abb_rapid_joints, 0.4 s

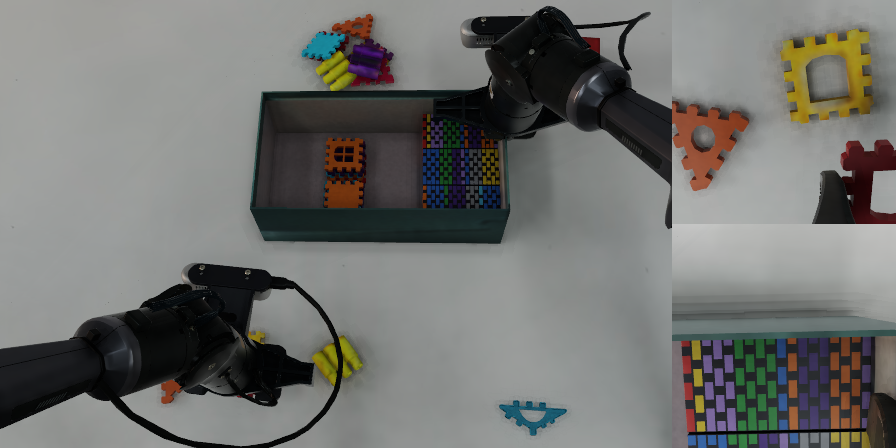R joints 30 130 -101 -13 54 38, 449 -91 77, 24 -1 -97, -1 -100 0, 2. L joints -40 86 -26 7 30 -41, 157 193 66, 8 0 -100, -10 -100 -1, 47. Camera -12 24 856, 40 9 -91, 3 -100 -8
T_ROB_R: MoveAbsJ [30.0,130.1,-101.4,-13.4,53.6,37.8], vmax, fine, tool0;
T_ROB_R: g_MoveTo 2.5;
T_ROB_L: MoveAbsJ [-40.0,86.0,-25.5,7.4,29.5,-40.5], vmax, fine, tool0;
T_ROB_L: g_MoveTo 46.7;

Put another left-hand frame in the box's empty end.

T_ROB_R: g_MoveTo 0.0;
T_ROB_L: MoveAbsJ [-40.0,85.0,-26.2,6.8,30.5,-40.0], vmax, fine, tool0;
T_ROB_L: g_MoveTo 34.9;
